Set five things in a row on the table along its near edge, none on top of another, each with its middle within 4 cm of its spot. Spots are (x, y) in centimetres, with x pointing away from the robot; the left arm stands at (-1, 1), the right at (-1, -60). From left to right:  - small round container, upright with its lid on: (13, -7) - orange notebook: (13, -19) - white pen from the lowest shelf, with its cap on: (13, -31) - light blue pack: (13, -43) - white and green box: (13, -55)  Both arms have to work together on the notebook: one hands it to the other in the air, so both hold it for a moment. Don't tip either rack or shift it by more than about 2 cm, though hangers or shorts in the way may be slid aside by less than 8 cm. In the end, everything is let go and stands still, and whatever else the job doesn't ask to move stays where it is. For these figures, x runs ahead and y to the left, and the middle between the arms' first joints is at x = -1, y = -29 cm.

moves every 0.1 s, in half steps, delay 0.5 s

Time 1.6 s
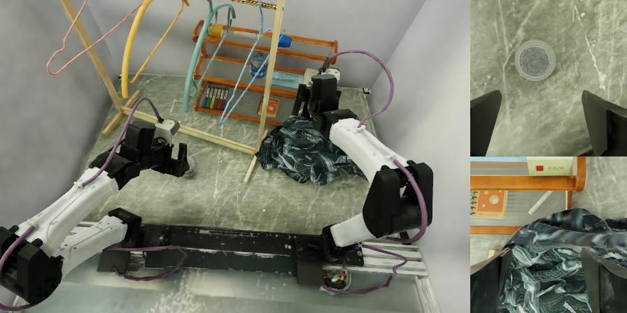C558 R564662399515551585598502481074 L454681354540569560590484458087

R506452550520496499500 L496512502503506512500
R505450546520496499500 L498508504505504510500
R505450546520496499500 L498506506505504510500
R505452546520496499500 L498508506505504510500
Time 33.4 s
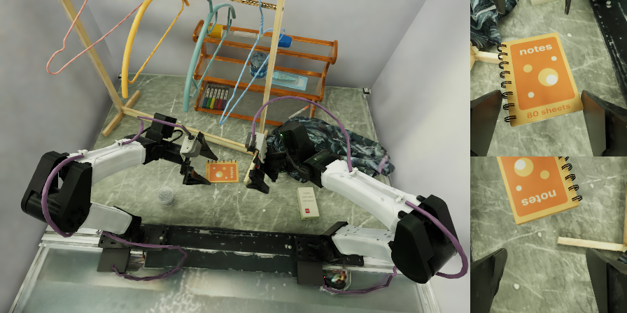C558 R511677343420557519523500597085 L484678345595527482481503402085

R504504500
R504504500
R502504500
R477514494
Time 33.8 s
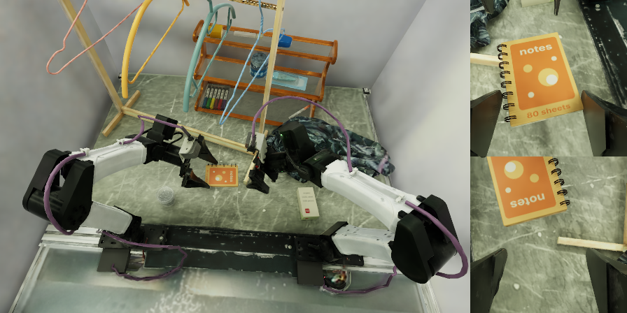C558 R511677343420557519523500597085 L484678342594525479478499402085

R455522491
R443522494
R442514500
R463504519502510502500
R478494530504510504500
R489486537504510506500
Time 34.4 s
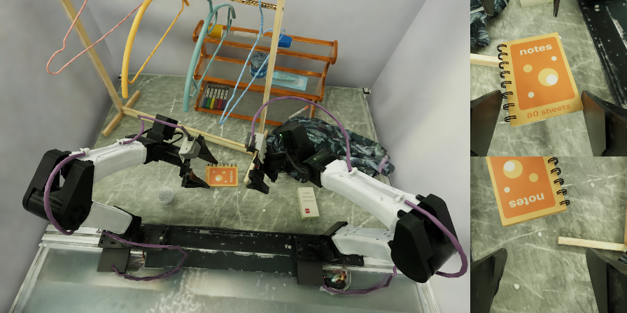C558 R510678342420558519523500597085 L484678342594525479478499402085

R489478539507506508500
R478472536507498508500
R466468530509488507500
R457468519509480509500
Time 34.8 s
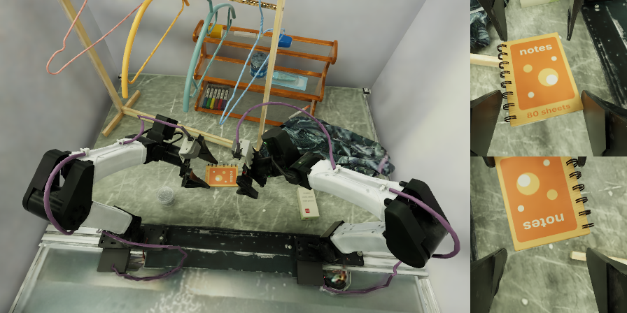C558 R504683340422560516521502598085 L484678342594525479478499402085

R455468513509474509500
R455466511511474509500
R457466509511474509500
R460466507511476511500
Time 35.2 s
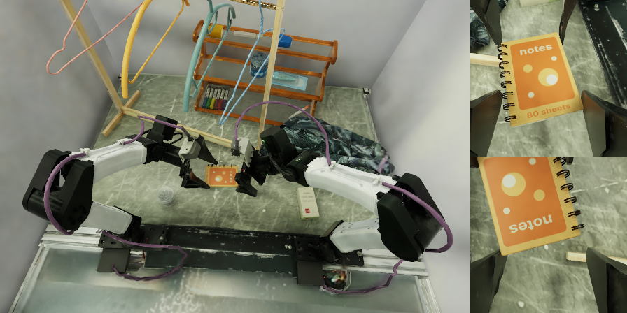C558 R503684343423562516523504597085 L484678342594525479478499402085

R464468503511480511500
R466472498511482509500
R466476494509484509500
R470478494507484510500
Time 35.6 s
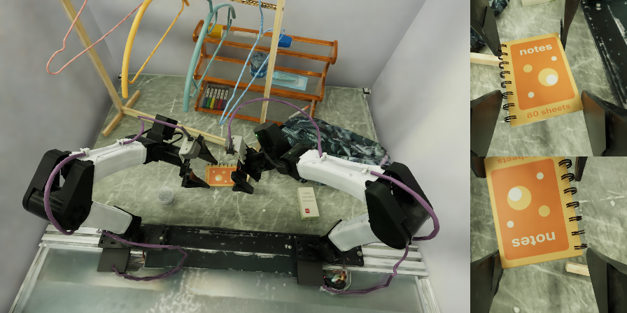C558 R499685343422562508514505599086 L484679343594525479479499402085

R476480496505488508500
R480476501507490510500
R480474501507492510500
R482474501505492510500
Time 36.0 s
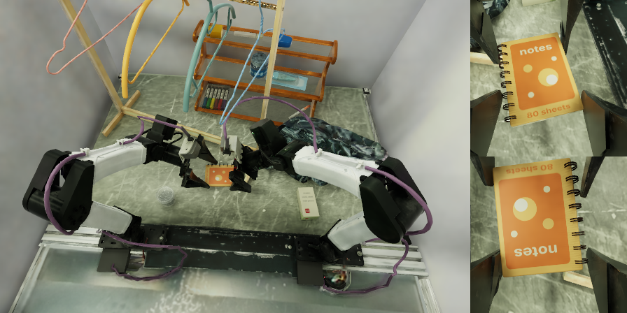C558 R496684343421561503507503600086 L484679343594525479479499402085

R482474501505492510500
R482476501505494508500
R488484501504496506500
R494494498
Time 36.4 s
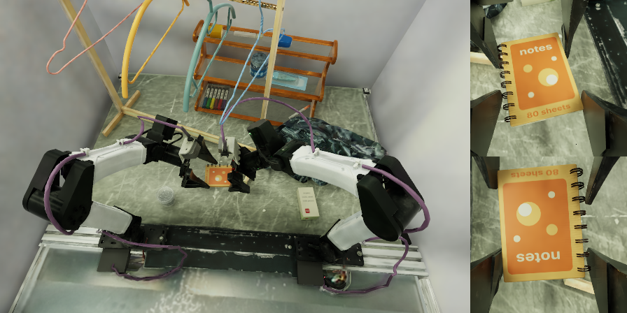C558 R495684343421561501504503600086 L484679342594525479479499402085

hold
hold
hold
hold
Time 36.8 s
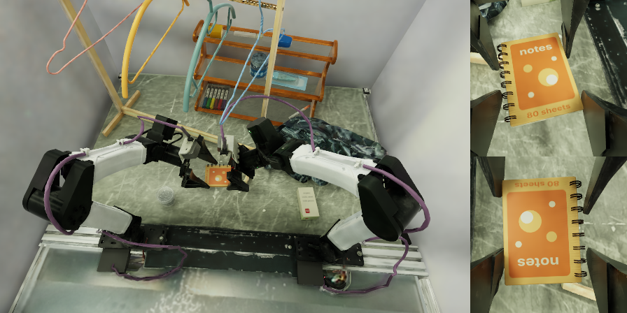C558 R494682343419559500501501600086 L484679342594525479479499402085

hold
R502502500500500498478
R502502498498500498478
R502502502500502498484
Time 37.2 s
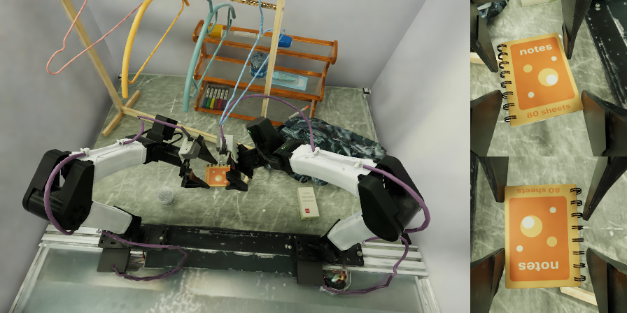C558 R493681343418558500500500600086 L484679342594525479479499402085

R502502502500502498485
R502502502500502498485
R502502502
hold
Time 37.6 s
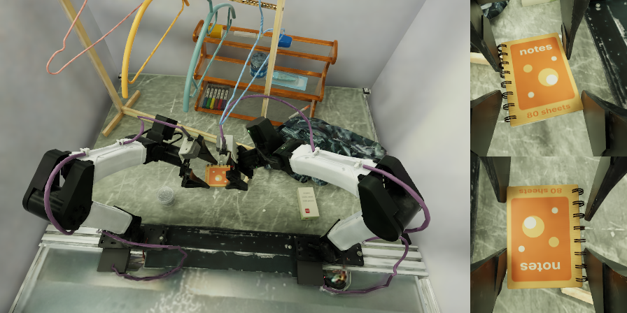C558 R493681342418557499500501600080 L484679342594525479479499402085

hold
hold
L502500500500500500514
hold
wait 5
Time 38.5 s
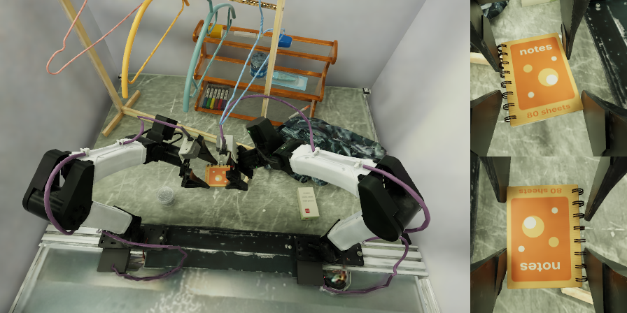C558 R493681343418557499500501600080 L484679342594525479479499402086

hold
L472492506
L443484514500498502500
L447484512
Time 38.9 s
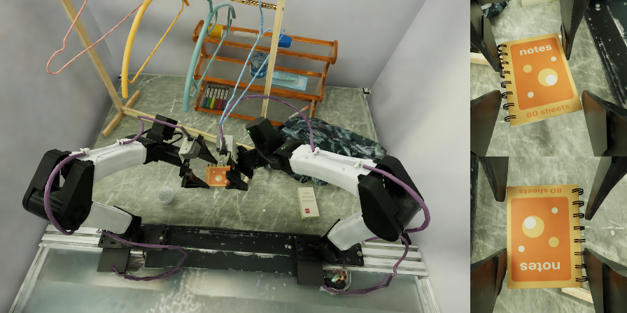C558 R493681343419558500500501600080 L484678342595525479479499402087

R479516489500502502490 L447480518500488502494
R460536473500502502490 L453482517502480502494
R452546467 L455480521504476502500
R449564463498508500490 L458482529504468504493
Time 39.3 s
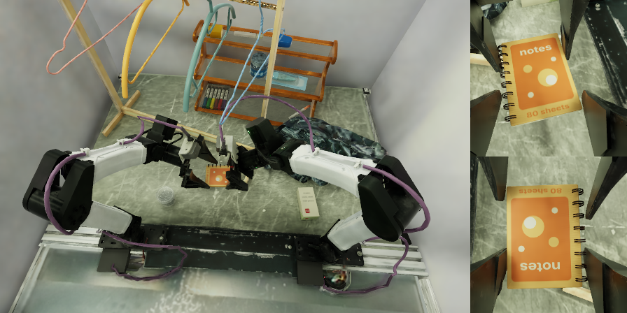C558 R493682342419559500501501600080 L483678343594525479479499402087

R450570469498512500490 L466490528500464506494
R452558477500514502490 L472496532498464506500
R448560476500514504490 L469496546501458508493
R448560480500514506490 L464498559501452510493
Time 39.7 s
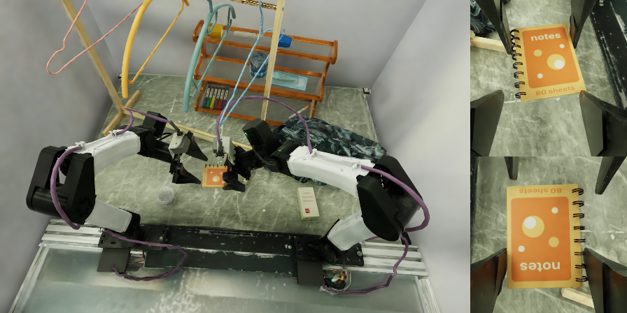C558 R490682341419558501500499600080 L475677346595526485485497401082

R457550485500514506490 L468500554501456512495
R465554488500512506490 L464498559501450512493
R470554494502510506490 L461496565501444512494
R478552500502508506490 L453498570501436514489
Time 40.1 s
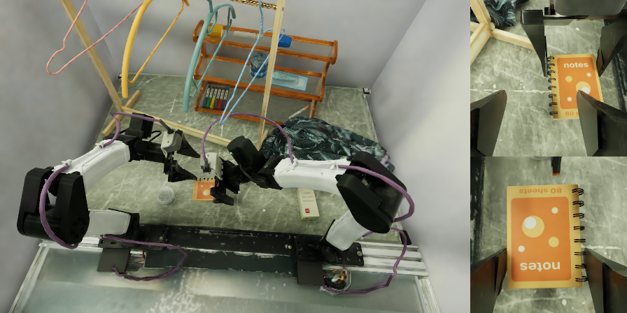C558 R482692334420560500501500600080 L471675348597525498499497400075

R488552497500506506490 L449494576503432514493
R496532498500506506490 L448492580503430514489
R498514500500504506490 L444494582503428512494
R498508498500504506514 L453494566503444510500
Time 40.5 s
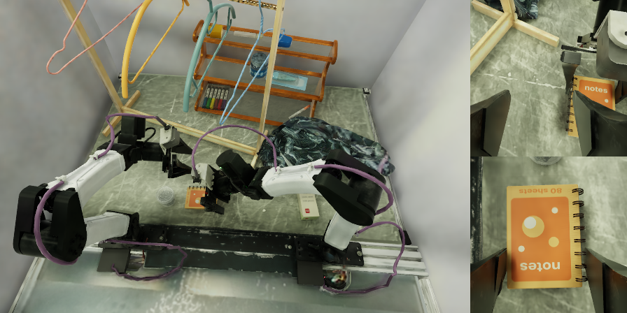C558 R475700331420560503504500600080 L468674352595528514516495401065

R502510496500502504508 L463494551505460508500
R504510496500502502507 L472494536506472506500
R508514493 L478494530506480506500
R509516491 L480492525508484505500
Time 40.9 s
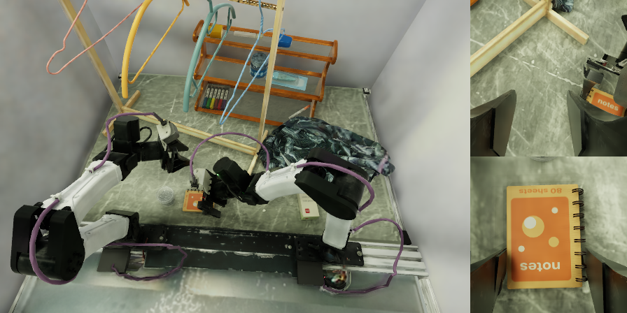C558 R473706331420560505506500600080 L464674359587533536540495408053

R506514494 L482490525508486505500
R504508496 L485490521508488505500
R504508498 L489492517508492503500
R506508498 L493492511506496502500
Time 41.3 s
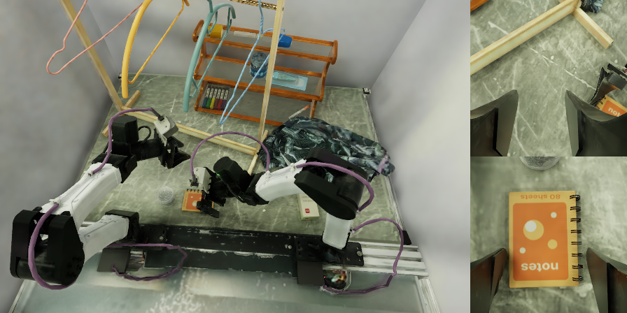C558 R472705331418557506507499600086 L461675363580535548553494415051

R514478497 L496494506
R522450498
R542430505500508498500
R557412514502516502500
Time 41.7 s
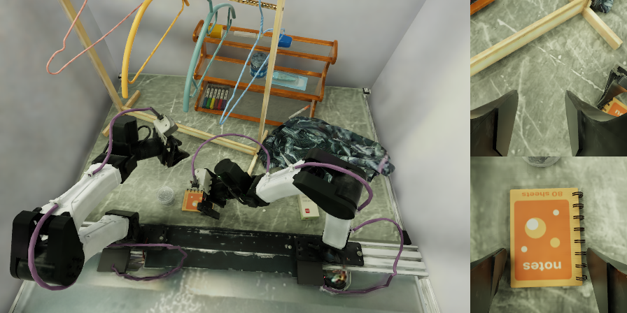C558 R472706331418557507508499600086 L460675365577536552557497418051

R558420520502518504500
R570442529502528502500
R581460534500534500500
R584470532500536500500
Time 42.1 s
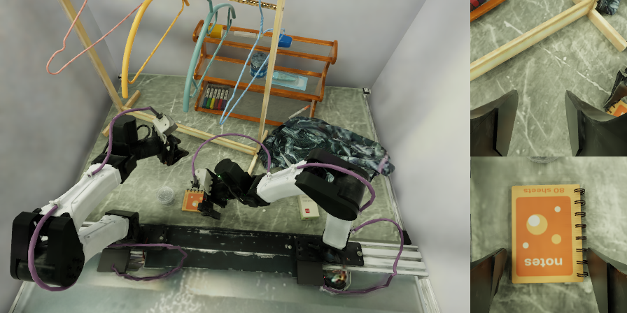C558 R474705330419558506508500600086 L459674366576536554558498419051

R585462536500538502500
R583454540502540506500
R579458539502538504500
R583462538502540504500
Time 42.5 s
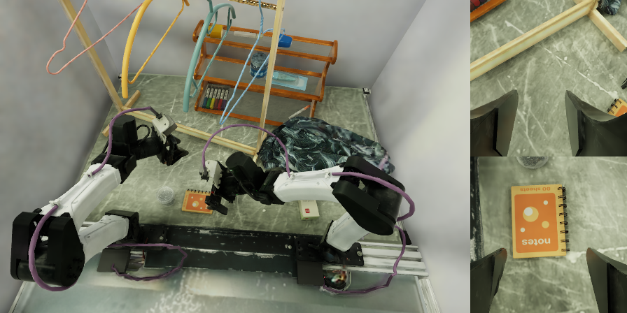C558 R482694332418556514516498599086 L459674366576536554559498419051

R585464536502542504500
R584470532502540502500
R589468534502540502500
R591468534502540502500
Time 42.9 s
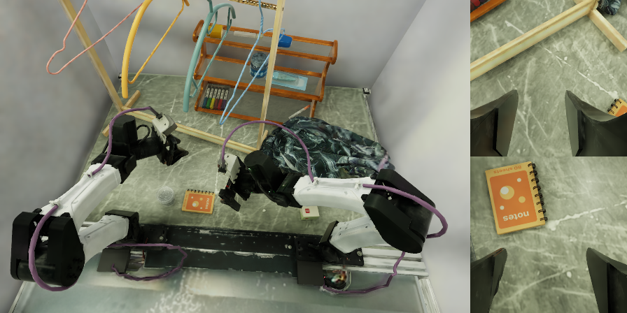C558 R494690336421555529533498594086 L459674366576536554559498419051

R586474532500538502500
R590476528500540502500
R590476528500540502500
R588480524500538502500
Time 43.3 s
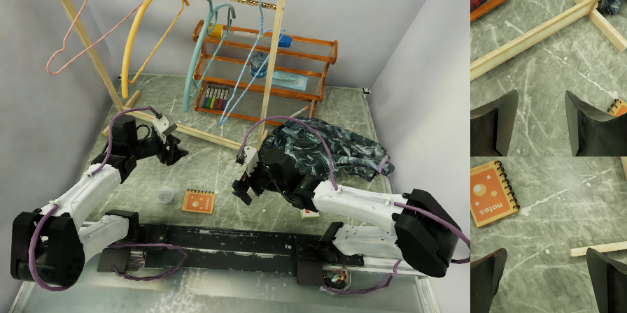C558 R505684341427552544550497587086 L459674366576536554558498419051

R590478526500538502500
R590478526500540502500
R586480522498536502500
R588476522500538502500
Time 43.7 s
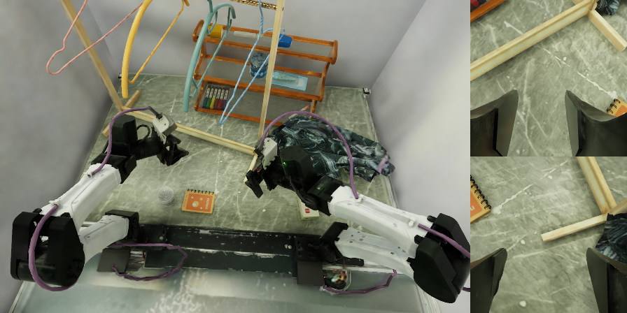C558 R517680346435549558565497576086 L459674366577535554558498419051

R588472524500538502500
R582470522502536504500
R578462533504534506500
R575450543509532507500
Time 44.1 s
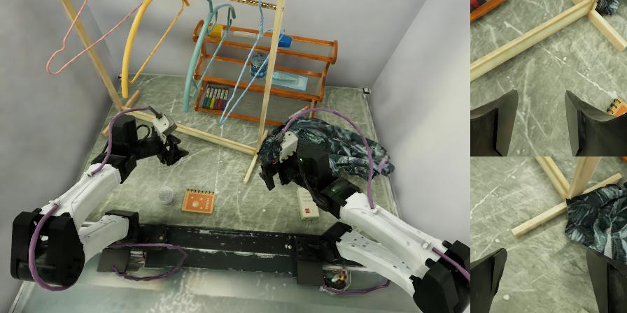C558 R530676351446546570579497562086 L459674366577535554558498419051

R574440551513530509500
R549428569519518511500
R524424581525504512500
R505420596529496514500
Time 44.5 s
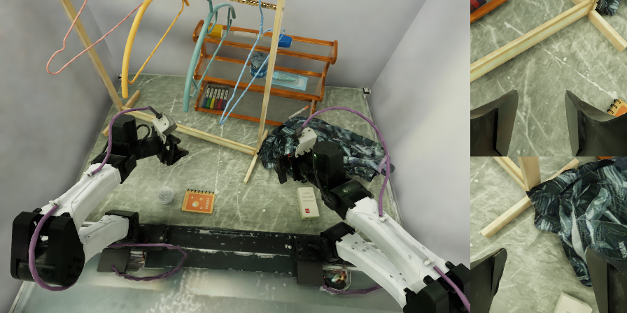C558 R543675354460547579589498546086 L459674366577535554558498419051

R495422577531492512500
R484410583537486511500
R474404588543480511500
R471400606545476513500
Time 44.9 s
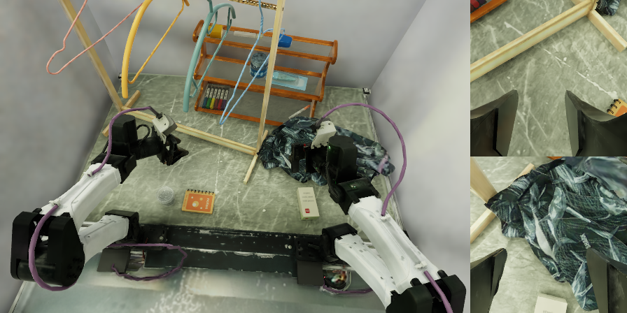C558 R555672361475545585596500529086 L459674366577535554558498419051

R478410586541480509500
R476410584541480507495
R474400586547478509495
R471396602549476509500
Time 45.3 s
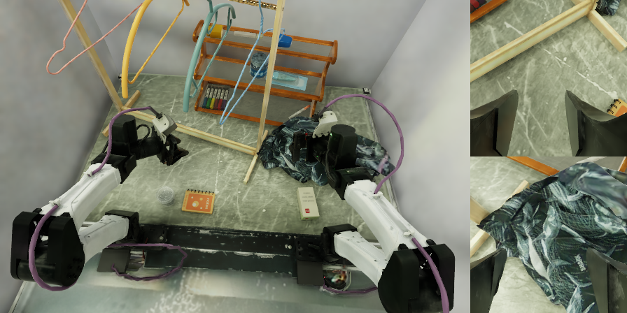C558 R555672371472542586596504529086 L459674366577535554558498419051

R480410582541482507500
R482410580541480507500
R480404584543480507500
R481406600545478509500
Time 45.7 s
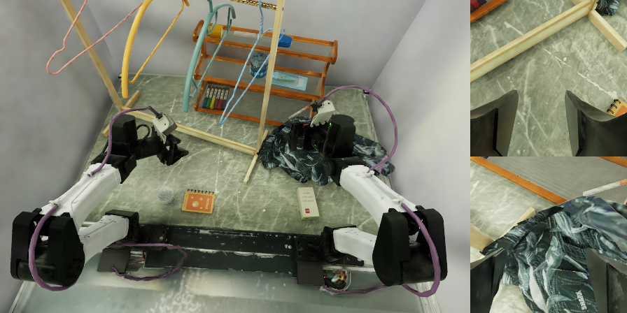C558 R552670382464534587593506536083 L459674366577535554558498419051

R487424603539482507500
R493434601537484507500
R498434588532486506500
R506442578528490504500
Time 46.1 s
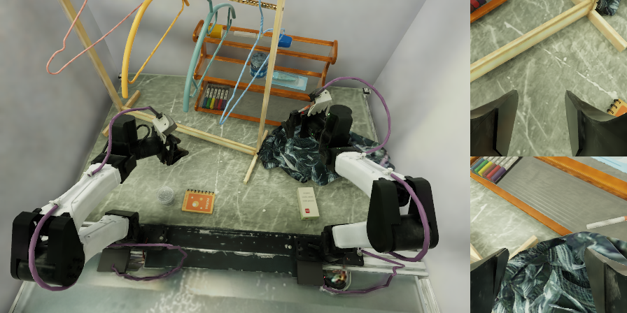C558 R549667393456524587590506544082 L459674366577535554558498419051

R509446564524492502500
R512452555522494502500
R511456547518496503500
R511458541516496501500
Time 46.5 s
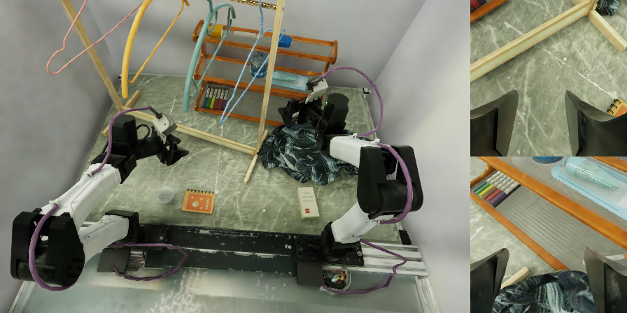C558 R547666407450514585586505550082 L459674366577535554558498419051

R511460535514496501500
R510464529514496501500
R512468527514498501500
R512472525512498501500
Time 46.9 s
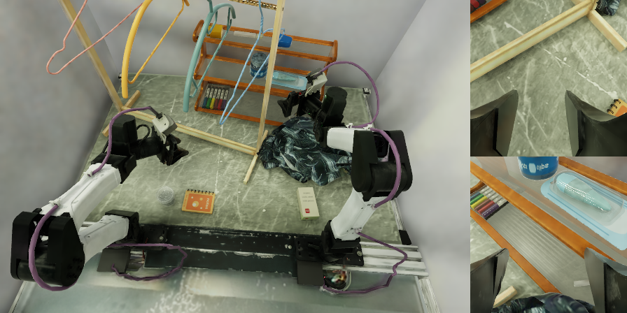C558 R547666416448510585585503552082 L459674366577535554558498419051

R512476525510498501500
R512476523508498501500
R511476519508498499500
R509476515506498500500
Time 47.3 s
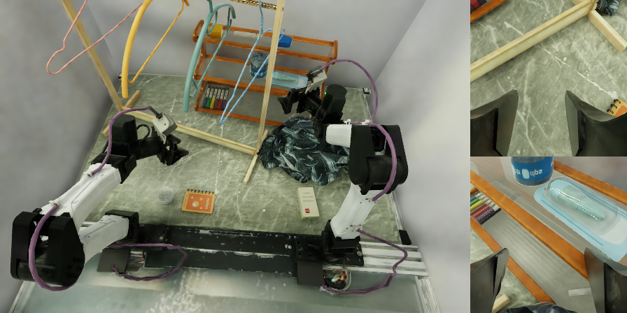C558 R548666420447508584585503553082 L459674366577535554558498419051

R509474511506498500500
R509474511506498500500
R511474511506498500500
R511476511
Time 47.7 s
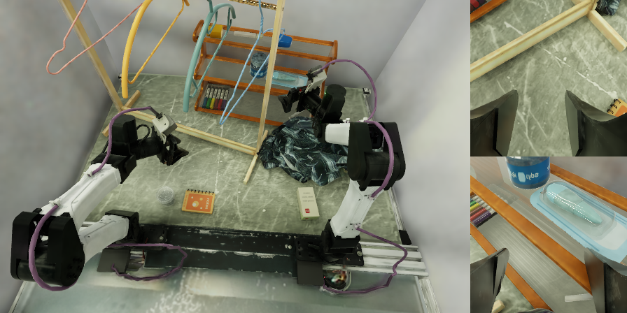C558 R548667422447506584585502553081 L459674366577535554558498419051

R509476509
R504482506
R498490502
R498496498
hold
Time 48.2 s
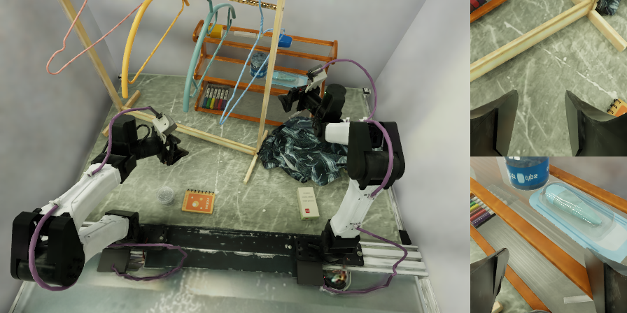C558 R548666423447505584585501553081 L459674366577535554558498419051

hold
R500496500
R500496500
R500496500
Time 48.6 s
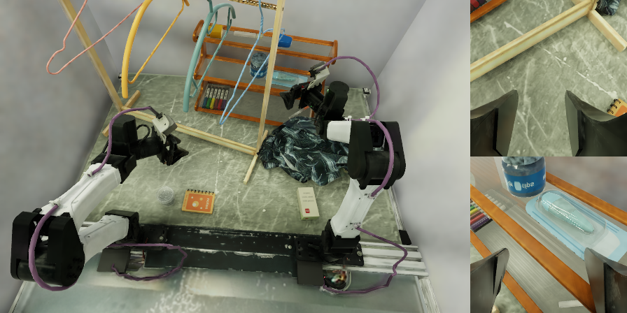C558 R549664424446504584584500554081 L459674366577535554558498419051

R500496500
R500496500
R500496500
R500496500
R509498509
R518500521
R521500535
R521510545
R515524547
R511528545492498501500
R505528542492498501500
R503524538494498500500
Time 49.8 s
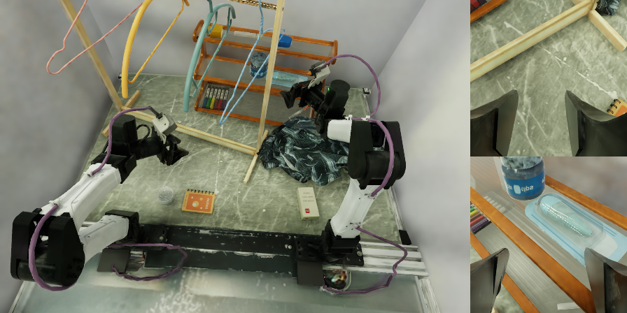C558 R550662425446502584584500554081 L459674366577535554558498419051

R500524524494498500500
R493526517494496500500
R489526513494494500500
R483524513494494500500
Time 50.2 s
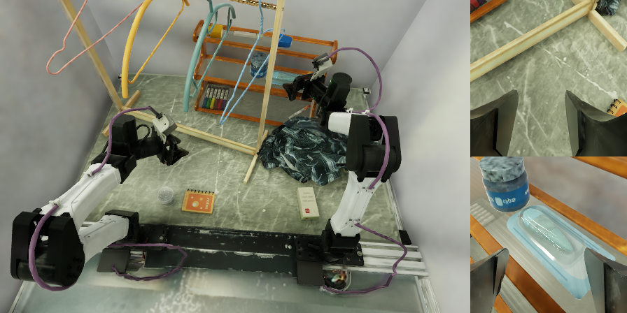C558 R552661433446501584584499554081 L459674366577535554558498419051

R483524511494494500500
R486530507494496500505
R486536503496496500505
R486540503496496500500
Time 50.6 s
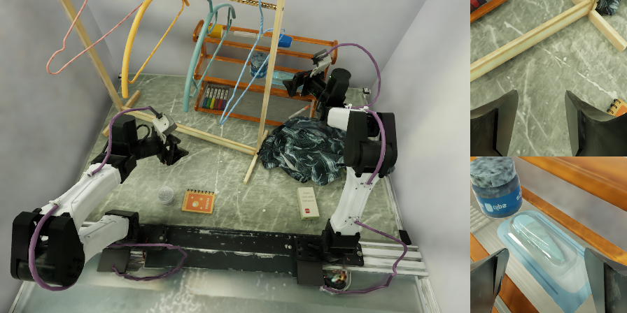C558 R553662437446502584584499554081 L459674366577535554558498419051

R486534503
R486524501
R486516501
R486512499
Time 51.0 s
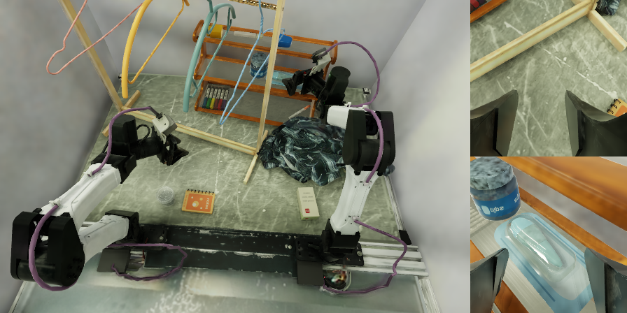C558 R552662439445502584584500555084 L459674366577535554558498419051

R486512499
R486512499
R488512499
R492510499
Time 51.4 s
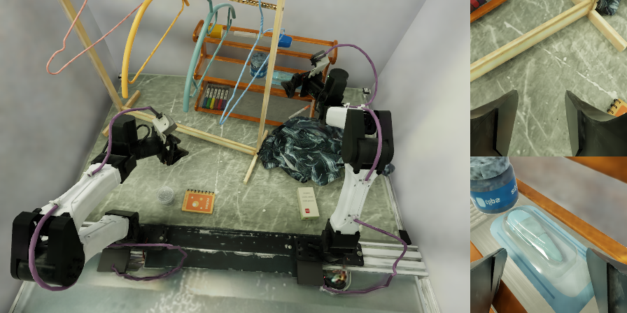C558 R552665439445504584584501555086 L459674366577535554558498419051

R498506498
hold
hold
R502504498
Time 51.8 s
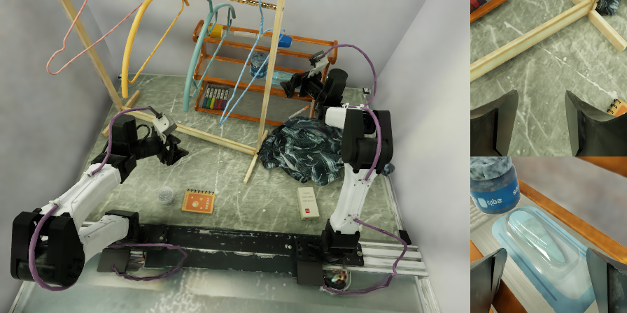C558 R551666439445503583583500555086 L459674366577535554558498419051

R500504498
R500504498
R502506498
R500506498
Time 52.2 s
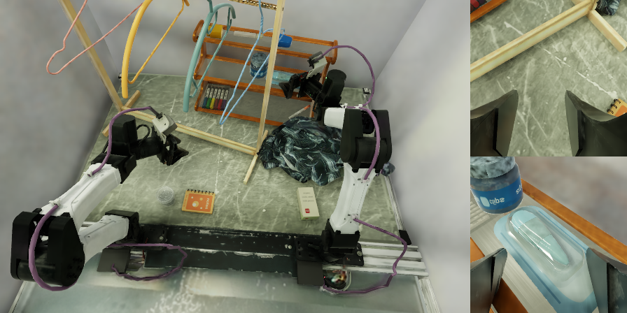C558 R550666439444503583583500556086 L459674366577535554558498419051

R500506498
R500504498
R500504498
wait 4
R492506503498500500494
R486510503498500500494
R484510503498500500488
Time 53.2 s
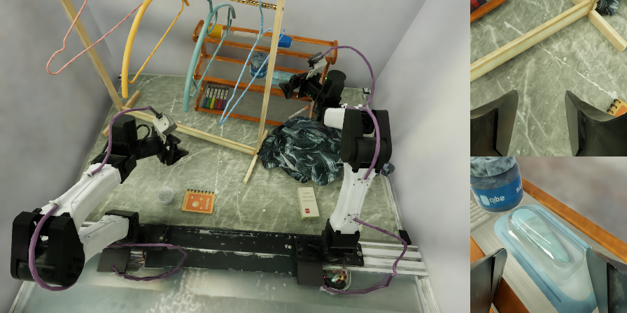C558 R550667439444503583583500556086 L459674366577535554558498419051

R492510501498502500488
R502508498498502500488
R508508499498502500488
R508508499498502500488
R508508501498504500488
R508508501498504500488
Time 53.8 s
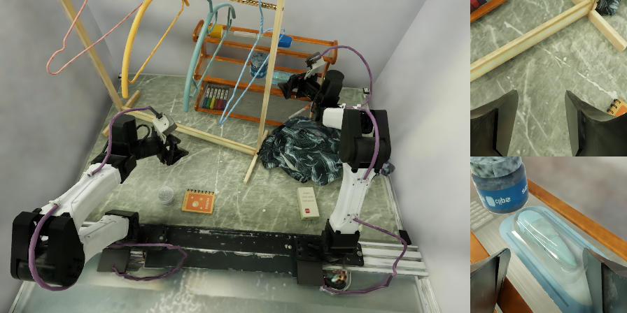C558 R548667439442503582582500558075 L459674366577535554558498419051

R510508501498504500488
R508508501498502500488
R508508501498502500488
R506508500498502500494
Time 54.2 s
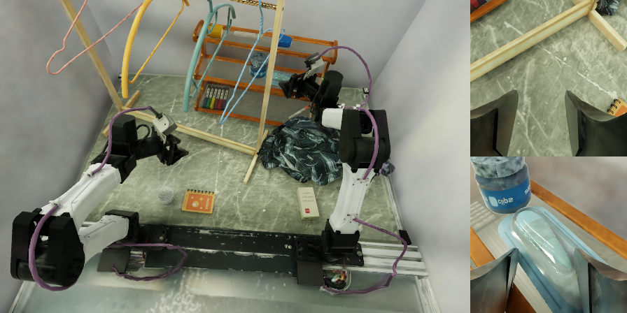C558 R547667438442503582582500558058 L459674366577535554558498419051

R502510500496500500488
R500508498496500500488
R498508498496500500494
R498508498496500500494
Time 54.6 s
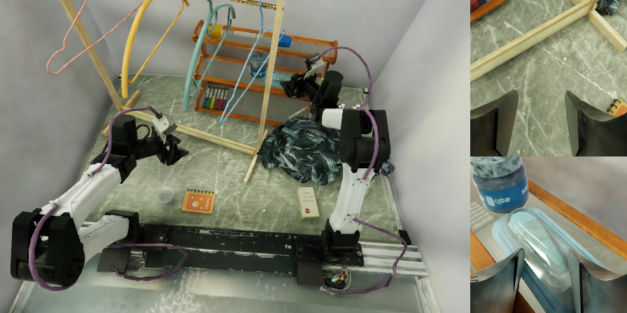C558 R548667439443502582582500557046 L459674366577535554558498419051

R498510498496500500494
R498508498496500500504
R498508498
R498508498
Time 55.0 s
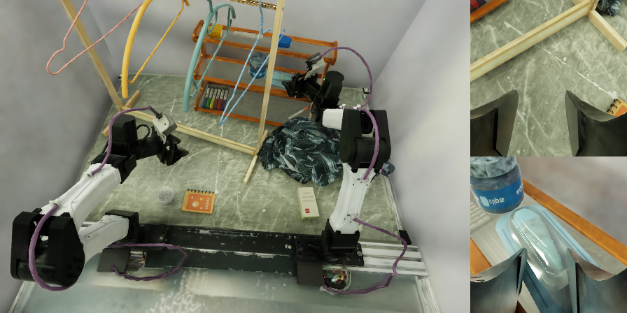C558 R549667439444502583583499556042 L459674366577535554558498419051

R498496498
R498484498
R498486498
R498486498
R498486498
R498486498
R498486498
R498486498
R498486498
R498486498
R498488498
R496488500
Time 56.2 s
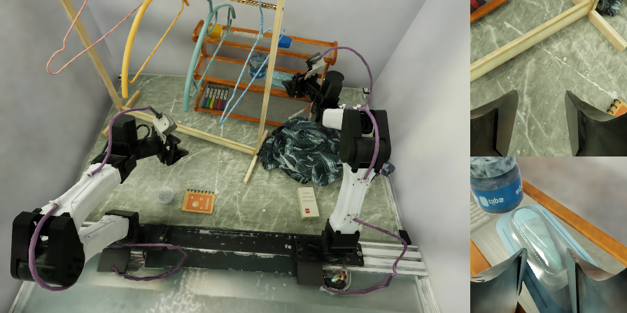C558 R549667439444502583583499556041 L459674366577535554558498419051

R496488500
R496488500
R496488500
R496490500
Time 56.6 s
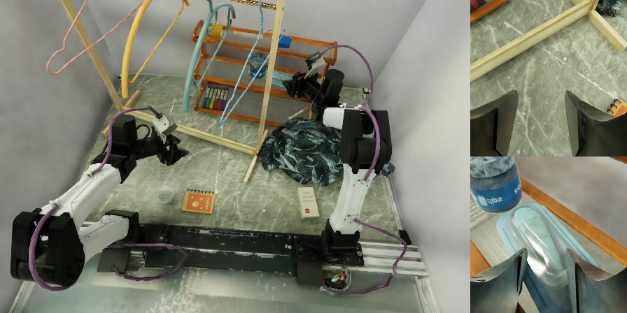C558 R549666439445505583583499555041 L459674366577535554558498419051

R496490500
R496490500
R500494502504498500504
R504494506508500495504
R504494506508500495500
R505494508508502495504
